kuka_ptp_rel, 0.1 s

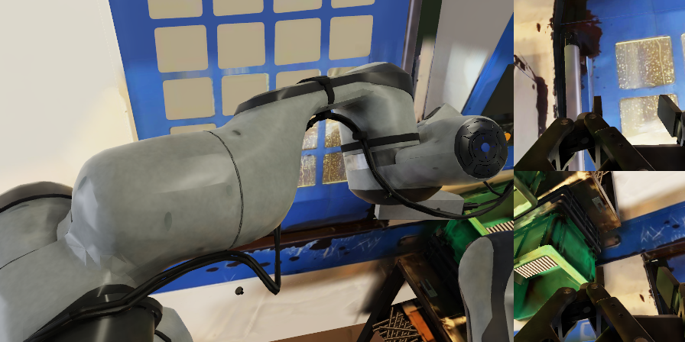R joints -16 -71 -3 -167 8 122 -21, 308 -281 382, 47 0 -88, 0 100 1, 53. L joints -51 -21 6 -130 49 126 -82, 463 -80 444, 68 13 -72, -19 98 -1, 55. Camera -122 53 966, 69 15 -71, 21 -98 0

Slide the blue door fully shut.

R: GRIP(52.6)
L: PTP_REL {A1 -0.05, A2 0.03, A3 0.00, A4 0.00, A5 0.00, A6 -0.02, A7 0.01}
L: GRIP(54.4)
